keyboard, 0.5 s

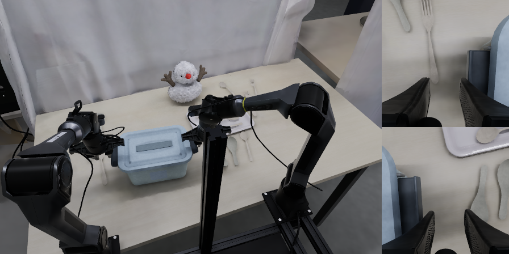R 46 715 609, -3 96 29, 98 -3 18, 33. L -297 708 549, -6 97 26, 98 1 20, 34. Camera 838, 0 72 69, 100 0 0

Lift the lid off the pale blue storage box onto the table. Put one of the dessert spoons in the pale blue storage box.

R> a1 r35 j1 L> d21 r24 w4 k2 x5
